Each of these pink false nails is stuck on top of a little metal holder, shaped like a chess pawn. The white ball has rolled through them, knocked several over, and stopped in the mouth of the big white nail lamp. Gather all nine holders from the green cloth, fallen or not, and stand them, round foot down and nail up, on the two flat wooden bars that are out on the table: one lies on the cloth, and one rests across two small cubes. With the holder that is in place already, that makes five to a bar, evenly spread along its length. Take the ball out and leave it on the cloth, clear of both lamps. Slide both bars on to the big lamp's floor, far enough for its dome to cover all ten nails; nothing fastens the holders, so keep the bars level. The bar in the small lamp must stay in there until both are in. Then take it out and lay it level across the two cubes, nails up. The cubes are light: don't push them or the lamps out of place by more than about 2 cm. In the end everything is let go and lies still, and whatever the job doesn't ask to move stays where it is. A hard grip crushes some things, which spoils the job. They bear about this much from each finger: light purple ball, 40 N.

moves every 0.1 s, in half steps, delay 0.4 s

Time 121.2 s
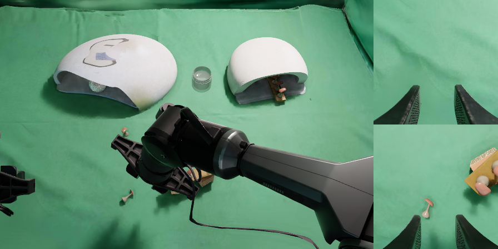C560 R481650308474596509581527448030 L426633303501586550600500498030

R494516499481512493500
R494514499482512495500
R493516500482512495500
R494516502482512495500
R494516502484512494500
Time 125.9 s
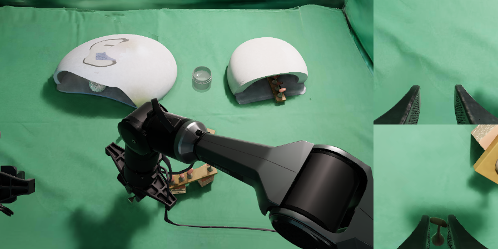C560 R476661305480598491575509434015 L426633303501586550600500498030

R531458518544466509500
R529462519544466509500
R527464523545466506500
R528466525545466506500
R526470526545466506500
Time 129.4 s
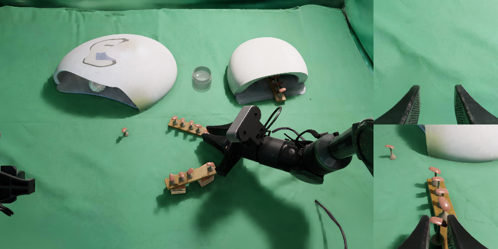C560 R511662339421538548552502585015 L426633303501586550600500498030

R507502510
R507502510
R507502510
R507502510
R504502507
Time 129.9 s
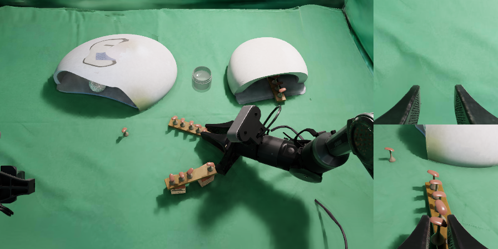C560 R511662340419535547551500586015 L426633303501586550600500498030

R502502503
hold
hold
R504502502
R506504506
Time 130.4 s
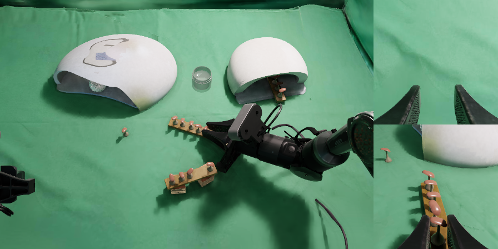C560 R511662341420535548551500586015 L426633303501586550600500498030

R506504506
R504504502
R502504499
R502504499
hold
R502504499
hold
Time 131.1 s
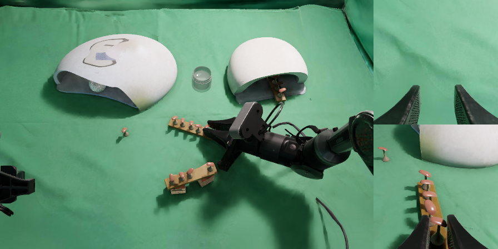C560 R512662342420535548551498586015 L426633303501586550600500498030

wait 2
R502502499497502499514
R502502499497502499508
R499500498
R496492498
R496492498
R497492499
R496492501
R496476501
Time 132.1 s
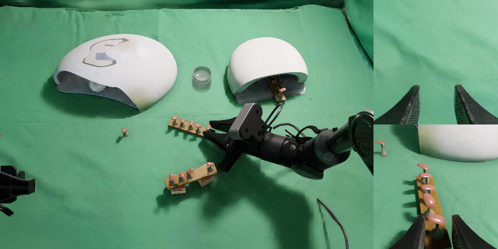C560 R513664342421537548552499586023 L426633303501586550600500498030

R496460501
R502452496502502499500
R507456488500504493500
R524466475497512481500
R539472465494518473500
R554476458492526467507
R562476457491532465507
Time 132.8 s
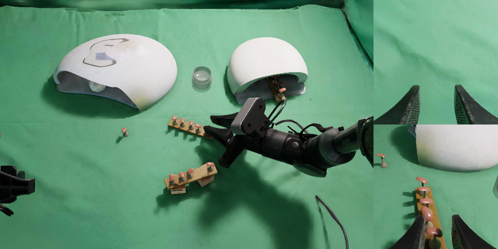C560 R513658342421536550553500584023 L426633303501586550600500498030

R570476454492534467500 L507502503497502499500
R572476453492534469500 L512504507494506502500
R555484467493526478500 L511502505496506501500
R555486467492526481500 L512504507494506502500
R560482460491528482500 L512508507492508503500
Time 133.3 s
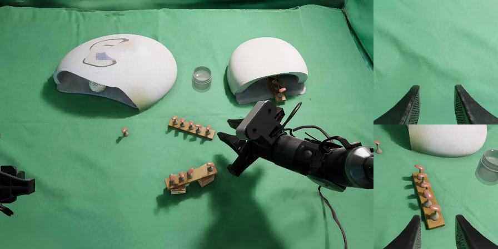C560 R522652334437551559564491576029 L426633303501586550600500498030

R552482463493526486500 L512508504491506501500
R557482460490528488500 L519512511488510503500
R562480457488530489500 L526516518483514504500
R557482460489526490500 L526516518485516503500
R561484458486530493500 L538524528482520505500
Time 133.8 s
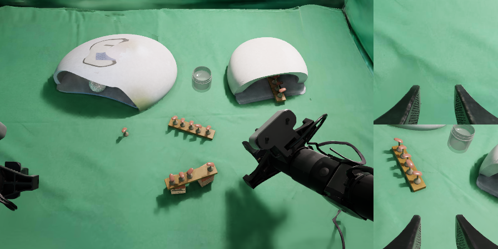C560 R534647326458562566576483563029 L427634305501588548600501496030

R564480456485532495500 L550532539477526505500
R553484460486526497500 L546524537482524505500
R548486464486524500500 L550528539482524505500
R545482466486524500500 L555530543482526505500
R544478469487526502500 L556532545482526505500
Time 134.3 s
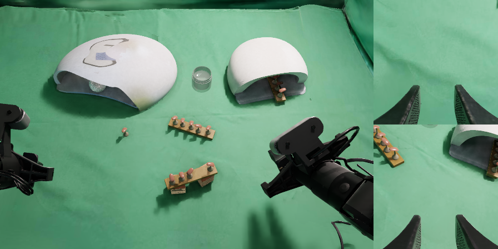C560 R545643318476568569586483548029 L432638310503592538599503486030

R545476473485528503500 L557534546483526504500
R543478474486528504500 L560534547485526503500
R543478474486528507500 L560534547487526502500
R540478474486528507500 L561536546488526500500
R537478476484528505500 L561536546491526501500
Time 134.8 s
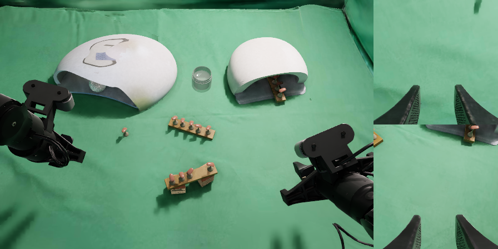C560 R555640310488575564593487533029 L442644320505596526595504469030

R533480478486524504500 L557534544491524501500
R525484484491518504500 L543524529493518500500
R520486487491516504500 L536520522494514499500
R517486489492514503500 L531516518496512498500
R516484492492512503500 L531516518497512499500
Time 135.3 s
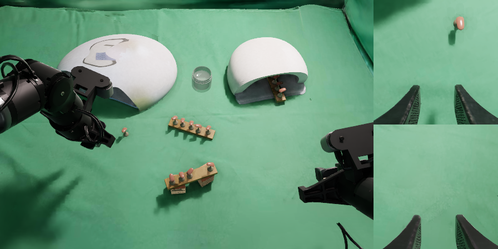C560 R562637305496582558599494516029 L454651331507598519588503453030

R514486493495512503500 L529514515497512499500
R512488492495510503500 L524512511496510501500
R510488493497506502500 L520510506496508498500
R509488496498506501500 L518508505496506498500
R508488497498506501500 L517508503497506499500
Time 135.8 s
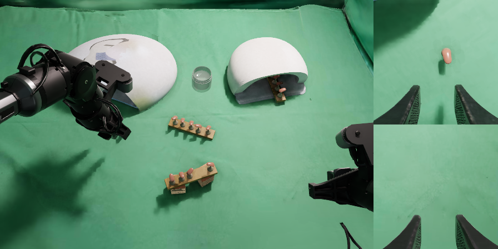C560 R566636302500585552600497505029 L460655338509598517584502445030

R508488497 L517508503496506501500
R509488496498506501500 L517508503496506501500
R508488497 L512506500496506501500
R504488499 L508504495
R503490501 L506502491
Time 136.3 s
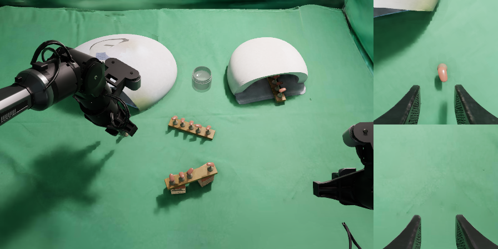C560 R567635301501587550600499501029 L463657341510598516582501442030

R503490501 L506500491
R503490501 L506500491
R503492501 L504500492
R500496500 L502502496
hold
